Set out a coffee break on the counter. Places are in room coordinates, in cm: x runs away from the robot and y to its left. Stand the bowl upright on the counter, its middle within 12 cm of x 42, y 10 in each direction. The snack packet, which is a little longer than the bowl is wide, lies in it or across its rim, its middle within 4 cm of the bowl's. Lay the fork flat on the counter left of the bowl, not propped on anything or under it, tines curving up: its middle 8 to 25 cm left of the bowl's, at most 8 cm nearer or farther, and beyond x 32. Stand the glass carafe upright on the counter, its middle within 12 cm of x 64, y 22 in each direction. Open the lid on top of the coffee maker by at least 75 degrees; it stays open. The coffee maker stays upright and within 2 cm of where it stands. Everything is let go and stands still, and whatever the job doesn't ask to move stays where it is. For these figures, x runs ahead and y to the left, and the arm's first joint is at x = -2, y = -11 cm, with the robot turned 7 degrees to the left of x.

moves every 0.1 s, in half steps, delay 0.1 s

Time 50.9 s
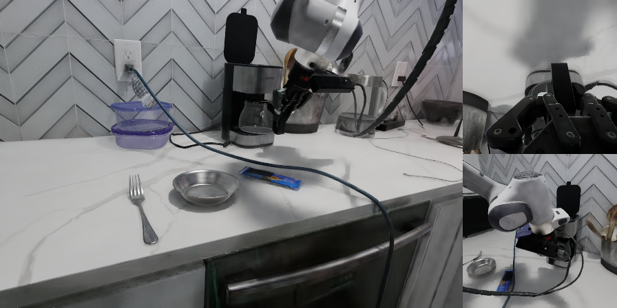C519 R537539453473589536417498444027e563441319

R556494416507496498490
R549494429507496498490
R545490425507496498490
R541484420507496498490
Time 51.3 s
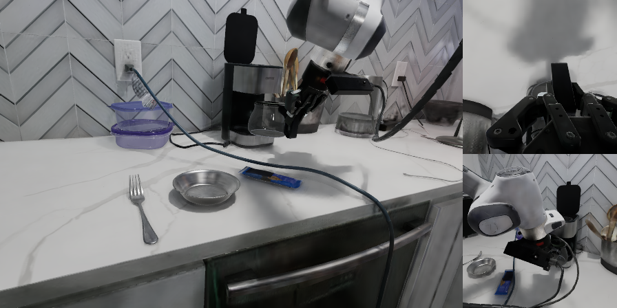C519 R544539443473589536417497444027e568438310

R540480412508496497490
R531482431510496498490
R491458424508496500490
R453436418508496500490
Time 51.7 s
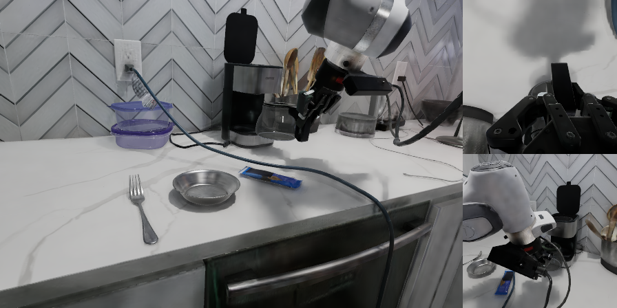C519 R548537432473590535418498443027e573435299

R418416411508496500490
R398406401507496501490
R404416409506496503490
R420430418
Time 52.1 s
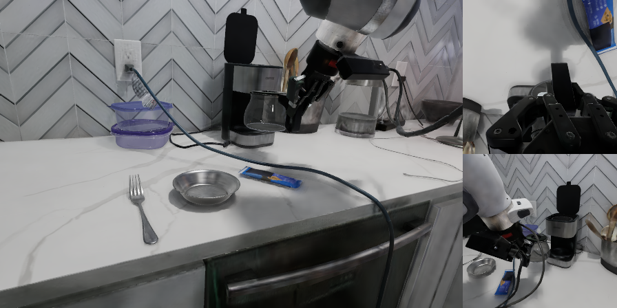C519 R534526420472589537420499440027e577434287

R434444433503498500490
R456462454
R449474464
R439482469503498500490
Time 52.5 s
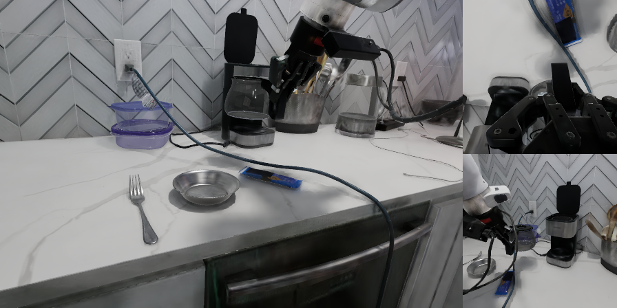C519 R524519410471588537421499439027e579434278

R425486469
R435488476
R427490479
R421492482503498500490
